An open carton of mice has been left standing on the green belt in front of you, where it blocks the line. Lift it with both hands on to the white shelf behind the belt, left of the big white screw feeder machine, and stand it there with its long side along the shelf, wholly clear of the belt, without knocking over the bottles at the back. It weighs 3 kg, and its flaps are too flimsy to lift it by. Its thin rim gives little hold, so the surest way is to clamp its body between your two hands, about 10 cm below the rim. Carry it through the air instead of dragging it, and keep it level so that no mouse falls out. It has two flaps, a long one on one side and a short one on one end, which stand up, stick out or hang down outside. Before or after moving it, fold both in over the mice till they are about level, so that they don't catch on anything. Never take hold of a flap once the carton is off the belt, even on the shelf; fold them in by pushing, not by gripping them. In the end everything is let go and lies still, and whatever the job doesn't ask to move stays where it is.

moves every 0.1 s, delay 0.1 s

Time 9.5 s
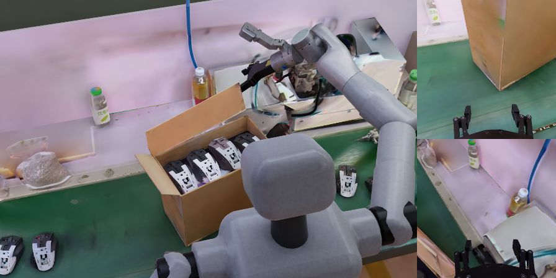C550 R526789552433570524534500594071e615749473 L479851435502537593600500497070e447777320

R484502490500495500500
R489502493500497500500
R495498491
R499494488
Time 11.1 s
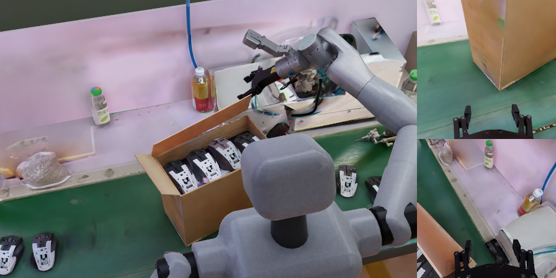C550 R528783537432570521528499596071e627748469 L479851435502537593600500497070e447777320

R508503487
R506502491e510497495
R508502499e506494497
R512500506
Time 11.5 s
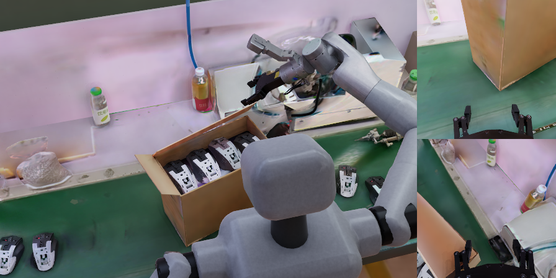C550 R530784534432570520528500596071e631748467 L479851435502537593600500497070e447777320

R514499509
R510499507
R510500505
R512500505500501500500
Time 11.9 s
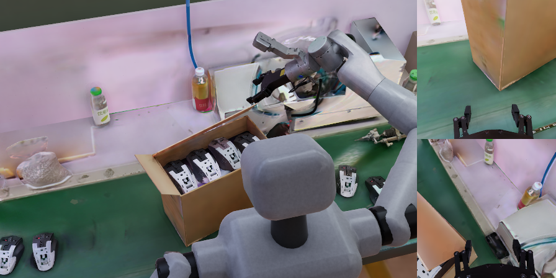C550 R534784536432570520528500596071e632747466 L479851435502537593600500497070e447777320

R515501507500503500500
R513502500500504501494
R510503492500506501494
R509505487499506501500
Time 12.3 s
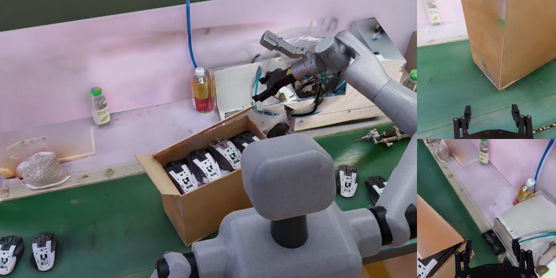C550 R539784537432570524532499595068e635747464 L479851435502537593600500497070e447777320

R506504489499503501500
R506505490499504501500
R507504489499505501500
R508505486499505501500
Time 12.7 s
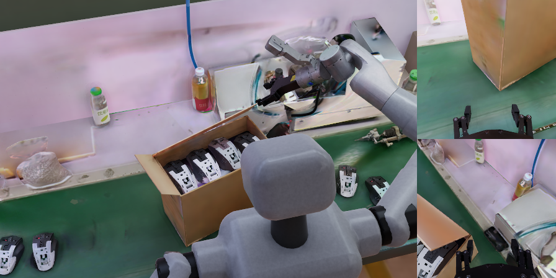C550 R541785533433569528539501592065e641750460 L479851435502537593600500497070e447777320

R506504490500504501500
R506505490500504501492
R507505488499505501492 L500500501
R508506486499506501494 L501500501
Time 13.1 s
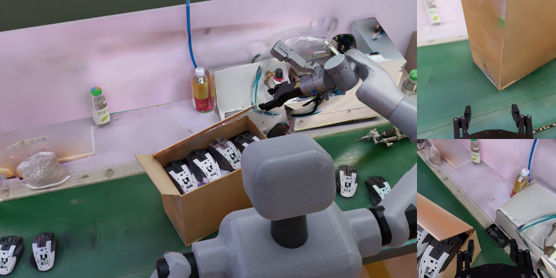C550 R544786529433567533545502589061e646752456 L479851435502537593600500497070e447777320

R506505490500504501500e510497490
R506505489499504501495e510496489 L503501503
R508502490500506501495 L505501505
R507502488500506501500 L505500505
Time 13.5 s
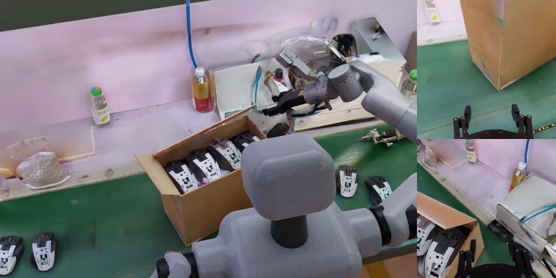C550 R547787525435566537552504585055e650752452 L480851436503538593600500497070e447778320

R505504490500504501500 L503500504
R500504490500505501491 L505500505
R497505489499508502491 L508500507
R495505487499508502494 L508500507
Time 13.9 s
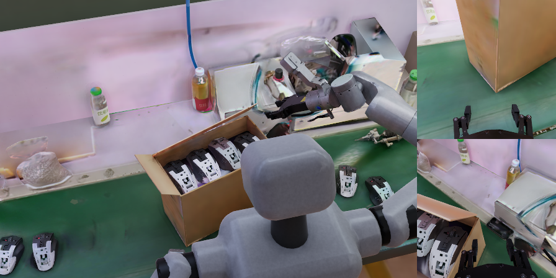C550 R548788521437565543560505580048e653753448 L482851437503538593600500497070e449780320

R497504489500506501500 L506500506
R494503493500504501491 L505500505
R492503496500504502491 L504500505
R490502496500504502494 L504501504
